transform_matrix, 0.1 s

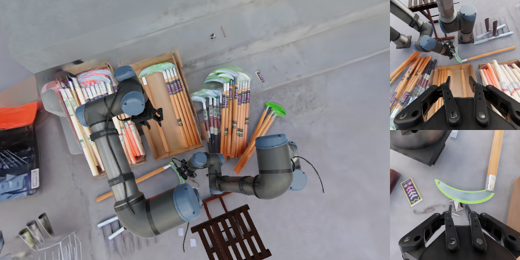R 184 216 51, -16 34 -93, 90 43 0, 37. L 438 291 433, -46 -7 -88, 1 100 -9, 51. Camera 193 140 1295, 20 -4 -98, -24 -97 -1
right matrix: -0.396 0.904 -0.159 0.184 0.836 0.427 0.344 0.216 0.379 0.004 -0.925 0.051; gripper: 0.037
left matrix: -0.886 0.011 -0.463 0.438 0.051 0.996 -0.074 0.291 0.460 -0.089 -0.883 0.433; gripper: 0.051

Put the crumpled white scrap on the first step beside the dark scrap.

right matrix: -0.398 0.904 -0.159 0.184 0.836 0.428 0.344 0.216 0.379 0.004 -0.926 0.042
left matrix: -0.886 0.010 -0.463 0.438 0.050 0.996 -0.073 0.291 0.461 -0.088 -0.883 0.433; gripper: 0.050
